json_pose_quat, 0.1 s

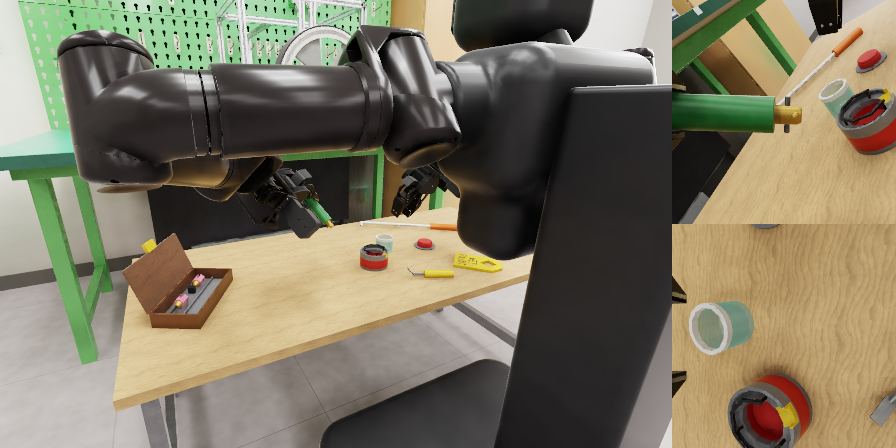R 436 -108 -180, 34 27 -90, -24 95 20, 43. L 431 186 -108, 57 -71 -42, 28 65 -71, 23. Camera -348 493 120, 85 -42 -33, -44 -90 0
{"right": {"position": [0.436, -0.108, -0.180], "rotation": [0.186, -0.101, 0.970, 0.121], "gripper": 0.043}, "left": {"position": [0.431, 0.186, -0.108], "rotation": [0.338, -0.001, 0.842, -0.421], "gripper": 0.023}}

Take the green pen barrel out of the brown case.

{"right": {"position": [0.428, -0.066, -0.139], "rotation": [0.253, -0.240, 0.923, 0.162], "gripper": 0.042}, "left": {"position": [0.429, 0.147, -0.091], "rotation": [0.427, 0.126, 0.797, -0.409], "gripper": 0.009}}
